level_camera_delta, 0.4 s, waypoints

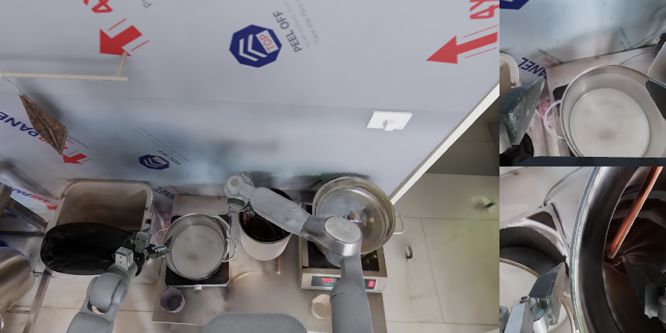R -17 1260 502, 2 99 11, 98 0 -22, 55. L -304 1136 380, 26 58 77, 95 0 -32, 88. Camera 1550, 1 87 50, 100 -1 0

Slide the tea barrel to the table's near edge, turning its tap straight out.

R500507497499500500446
